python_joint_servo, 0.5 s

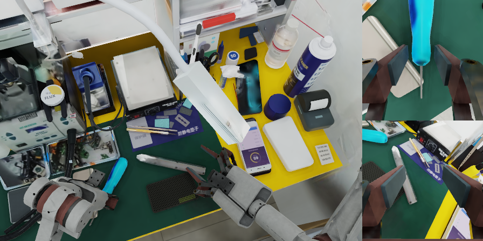R joints -5 96 119 114 4 -81 -59, 451 -28 117, 76 29 -58, 55 -75 35, 53. L joints -105 -88 129 -115 -13 115 -4, 460 213 24, 12 -11 -99, -66 -75 0, 38. Camera 277 70 808, 37 -12 -92, -31 -95 0
right.servo_j([-0.082, 1.677, 2.072, 1.990, 0.077, -1.406, -1.038])
right.gripper.move(0.053)
left.servo_j([-1.836, -1.537, 2.255, -2.000, -0.224, 2.003, -0.062])
left.gripper.move(0.038)

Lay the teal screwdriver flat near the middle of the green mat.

right.servo_j([-0.081, 1.680, 2.080, 1.989, 0.086, -1.406, -1.039])
right.gripper.move(0.055)
left.servo_j([-1.876, -1.554, 2.242, -2.034, -0.246, 2.077, -0.073])
